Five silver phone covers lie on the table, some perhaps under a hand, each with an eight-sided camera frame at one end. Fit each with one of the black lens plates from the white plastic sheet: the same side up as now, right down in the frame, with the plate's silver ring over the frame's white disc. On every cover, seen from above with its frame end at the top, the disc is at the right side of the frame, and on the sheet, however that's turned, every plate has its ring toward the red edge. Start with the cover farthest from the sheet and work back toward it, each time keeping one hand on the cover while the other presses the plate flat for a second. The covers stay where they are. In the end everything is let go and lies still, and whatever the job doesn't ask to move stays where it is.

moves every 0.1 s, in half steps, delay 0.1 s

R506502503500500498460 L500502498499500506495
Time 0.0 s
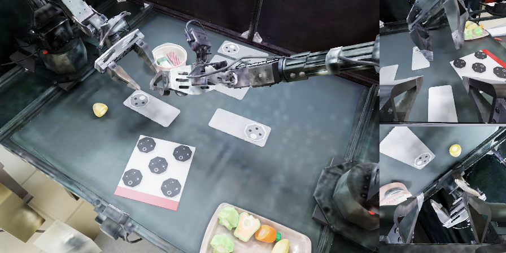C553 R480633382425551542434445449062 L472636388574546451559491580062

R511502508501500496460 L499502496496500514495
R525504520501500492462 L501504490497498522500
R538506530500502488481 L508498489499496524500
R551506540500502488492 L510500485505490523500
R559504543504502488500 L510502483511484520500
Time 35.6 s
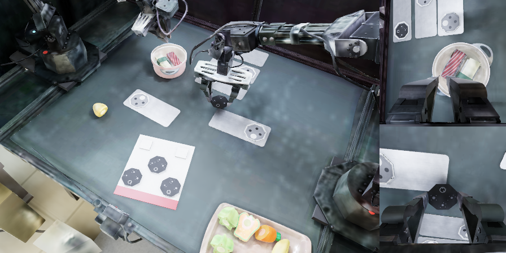C553 R519660393501600499406501535046 L481646444546588505545472584009

R534494572502504502500 L558500506492482499500
R530494559502506502500 L544496506494488499500
R530494559502506502500 L551498507494488497500
R531494565 L565502509492484497500
R536496572502504502500 L578504509490480497500
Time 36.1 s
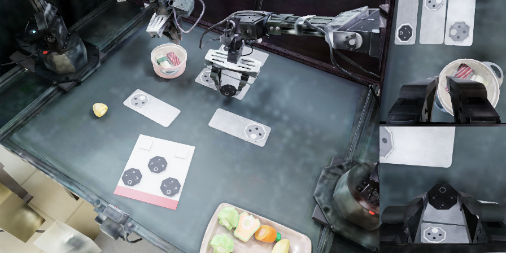C553 R526660404500600499407501536046 L490648444545589505536477590009

R530494559504506503500 L557500508494486497500
R530494559504506501500 L557504510494486497500
R531494565 L567508512492484497500
R538494576502504502500 L577514513490480497500
R546498577502508502500 L575520515489476494500
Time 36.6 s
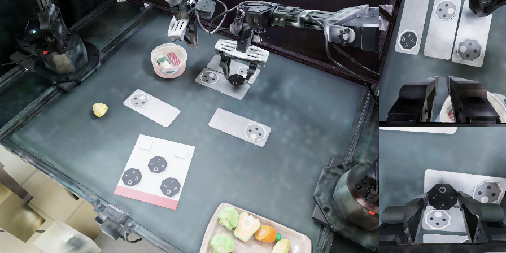C553 R534661416500600499408501538046 L503652444543590504525483595009

R540500572504508503500 L569524514489476492500
R530502559504506501500 L559520514491480493500
R520504545 L549516513493482493500
R513506534502504502500 L538510516493482493500
R510506530 L530508514493484493500
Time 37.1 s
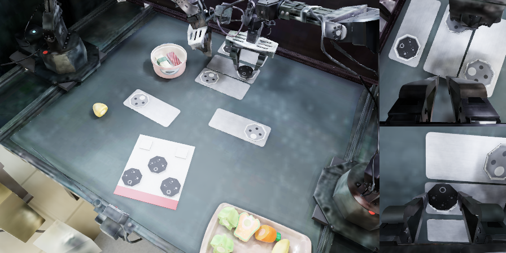C553 R541663428500600499410501543046 L514661445544590504510491599009

R508502527 L526504514495486493500
R507498521 L522496513497490493500
R502498516504504501500 L516494512497488493500
R500500514504504501500 L514494512495486493500
R500500514504504501500 L514498512493484493500
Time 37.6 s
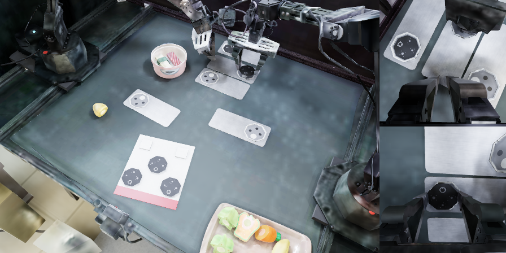C553 R543666430500600498410501544046 L517664445544590504500495600009

R500500512504504503500 L512498512495486493500
R498498514504504503500 L508494513497490493500
R500498512 L507494511499492496500
R499498510 L503494510499496496500
R498492512 L503492510
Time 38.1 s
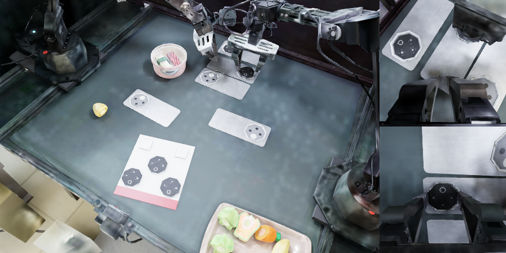C553 R543668431500600498411501545046 L518666445546589504492499600009

R498490512504504503500 L502492512
R498490512504504503500 L500492512
R498490512 L500492512
R501492510 L498490512
R499494506 L499492510
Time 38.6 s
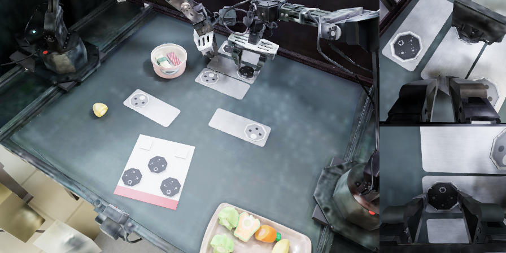C553 R543667432500600499411500546046 L519666445547588504492500600009

R500496502 L501492506
R500496502 L504488503
R500496502 L502490500
L502492500
L500494500
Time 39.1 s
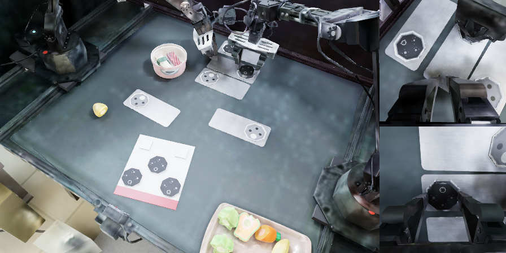C553 R543667432499600500411500547046 L518666446547588505492499600009

hold
hold
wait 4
R502502502 L500506500
R500504502 L500512500
R500506502 L498516500
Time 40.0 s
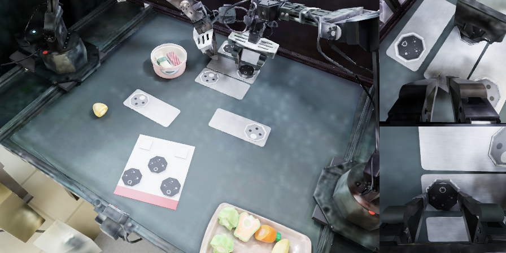C553 R543667432499600500412500547046 L519665446548588505492499600009

R500510500 L498522500
R500510500502498498500 L498522500
R500510500 L498526500
R501512496 L496532499
R499512494 L496530499
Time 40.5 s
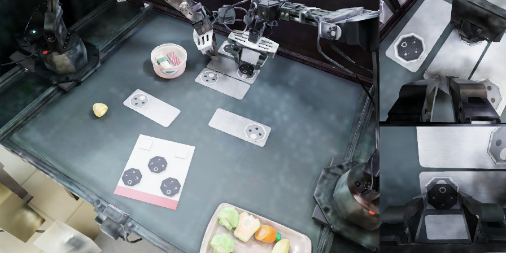C553 R543667433499600502411499546046 L519666446549587505492499600009

R499512492 L496526499
R499512492 L496522499
R499512492 L496520499
R499512492 L496520499
R501512492 L496518499
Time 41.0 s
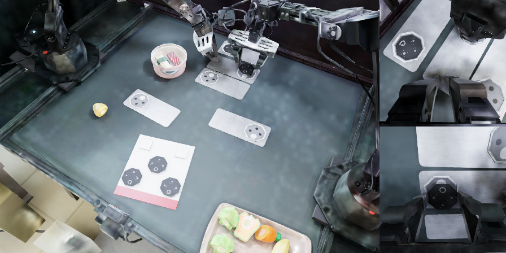C553 R543667434499600502411498546046 L519668446549587505492499600009

R501512492 L496512499
R501506494 L498508500
R499506496 L498506500
L498506500
L498504500
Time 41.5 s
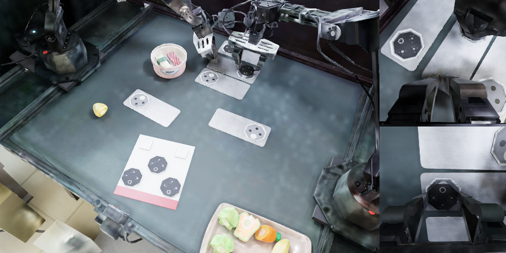C553 R544668433500600501411499546046 L519669446548588505492499600009

L498504500
L498504500
L498504500
L498504500
L498504500
R500498502500502500514 L498504500
R500498502500502500508 L498504500
L498504500
L498504500
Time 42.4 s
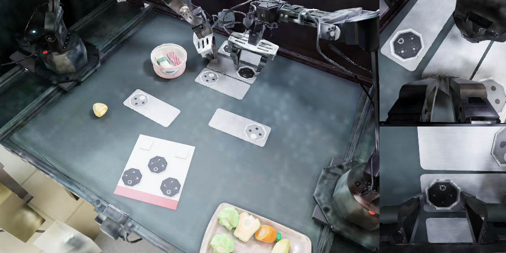C553 R543668433500600501412500547055 L519669446548587505492499600009

L498504500
L498504500
L498504500
R500496502 L498504500
R500494502 L498504500
R500494502 L498504500
R499494504 L498504500
R499494504 L498504500
R500496502 L498504500
R500496502 L498504500
R500496502 L498504500
L498504500
L498504500
L498504500
L498504500
L498504500
R500498500500500500461 L498504500
R500498500500500502461 L498504500
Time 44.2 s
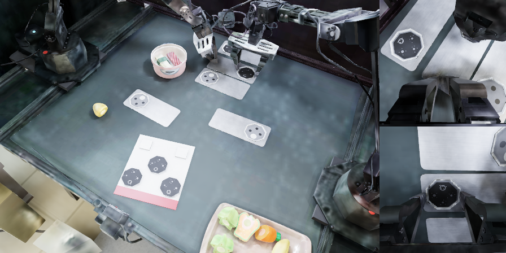C553 R543668432500600500412500547047 L519669446548587505492499600009

R498498500500498502475 L498504500
R500498500500498500494 L498504500
L498504500
L498504500
L498504500
R500504500 L498504500
R498510500 L498504500
R500510500 L498504500
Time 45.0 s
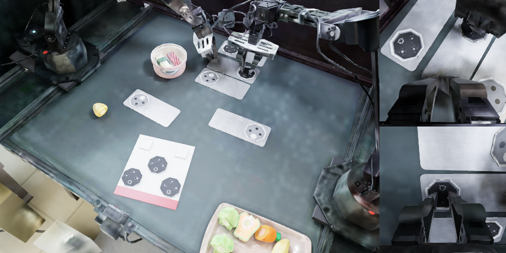C553 R543668433500600501411500547016 L519669446548587505492499600009

R500516498 L498504500
R501522496 L498504500
R503520496 L498504500
R503520494 L498504500
R503520492 L498504500
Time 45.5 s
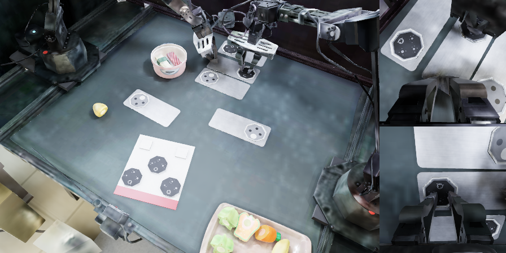C553 R543668434499600502412498547016 L519669446548587505492499600009

R505520493 L498504500
R503520490 L498504500
R503520492 L498504500
R503516492 L498504500
R503512492 L498504500
R501512492 L498504500
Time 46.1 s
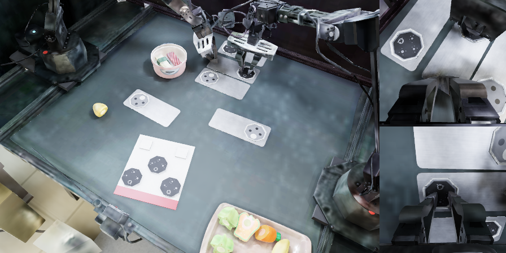C553 R543669434499600502411498547016 L519669446548587505492499600009

R503512492 L498504500
R503512492 L498504500
R503512492 L498504500
R503512492 L498504500
R503512492 L498504500
R503512492 L498504500
R503512492 L498504500
R503512492 L498504500
R501512492 L498504500
R503512494 L498504500
R501512492 L498504500
R501512492 L498504500
R503512492 L498504500
R503512492 L498504500
R503512492 L498504500
R503512492 L498504500
R503512492 L498504500
R503512492 L498504500
R503512492 L498504500
R500498498496500499494 L504488501502500502540
R498482502496500499494 L508474499502500502540
R500466500500492498500 L503458490499510504535
R502450498507484497500 L501442478499520504516
R509448491512478498500 L492436456500528502505
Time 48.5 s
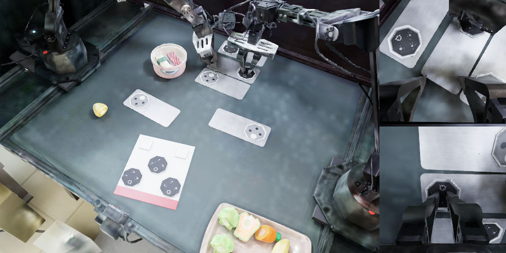C553 R544668433501600499410501544010 L517668445543590503496498600054

R513450480514476498500 L485438437500532500500
R511462477512480500500 L485450437498528500500
R510472475510482499500 L476466428500528502500
R512478475510480499500 L468476425500528502500
R514480474510478499500 L465478418500530502500
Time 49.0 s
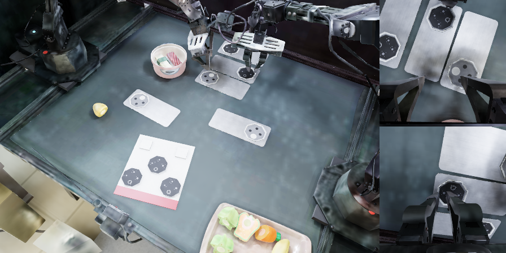C553 R547663428503600506404501529010 L512662435539592495517499599057

R507482481508486501500 L477478438500520500500
R505482482510486501500 L475480438500520502500
R503482482510482501500 L471480431502524502500
R503482480512478502500 L465482418502530502500
R500484486508486501500 L477482436502522500500
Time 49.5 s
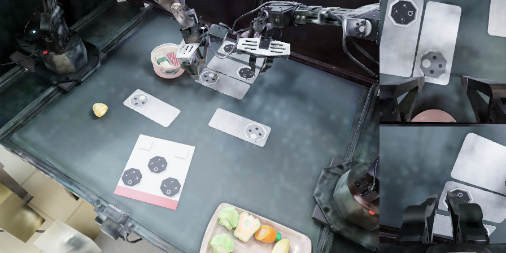C553 R550663423502599511401500516010 L505662422533594489533499594057

R498486488510486501500 L478482438502522500500
R496488487510482501500 L471482435502524502500
R496486485510480501500 L465482422502530502500
R495486491508486501500 L475482438500522500500
R493488489508486501500 L474484440502522502500
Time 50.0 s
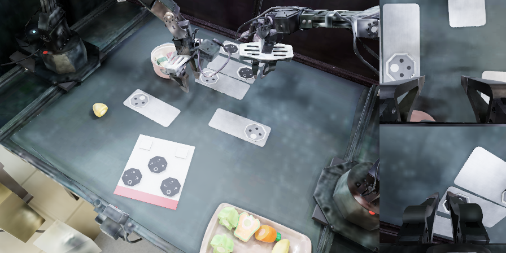C553 R551662421501599516400500505010 L499662410528595486548499588057

R492488487510482501500 L471482433502524502500
R492488487512480502500 L467482421504530503500
R490488486512478502500 L466480410504534501500
R488490488510478501500 L468480411502534500500
R486490488510478503500 L470480411502532500500
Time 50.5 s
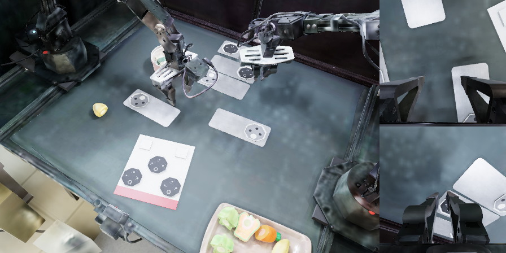C553 R550662418498598522401500490010 L491662395519597484565499576057

R483490490510478503500 L470482413504530501500
R481490489512480504500 L470486413504532501500
R479490489512480504500 L466488410504532503500
R477490491510478503500 L466488412504532503500
R477490493509478505500 L468488413504532501500
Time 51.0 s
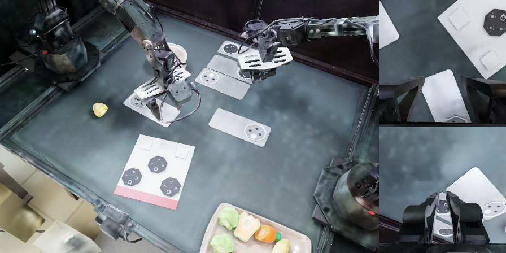C553 R547662416493596527404500474010 L483661379513598484581499559057

R475492492509478505500 L466488412504532501500
R475492492509480505500 L466488410506532501500
R473492492509480505500 L464486410506532501500
R473492494509478505500 L464486412504532501500
R475494494509478507500 L464486412504532501500
